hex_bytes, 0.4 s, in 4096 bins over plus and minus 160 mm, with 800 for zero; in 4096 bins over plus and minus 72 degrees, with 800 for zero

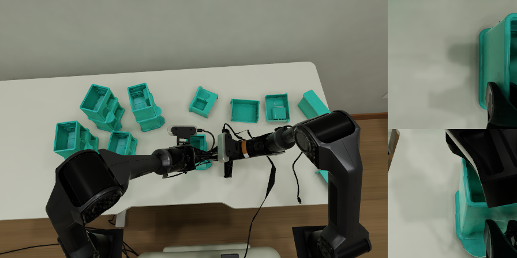R 26 794 249, -85 53 1, 1 0 100, 13. L -53 784 251, -2 94 34, 100 2 -1, 10. Camera 852, -4 91 40, 100 4 0

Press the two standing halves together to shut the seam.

7D78017CC800800800E037FB789803800800800E7D
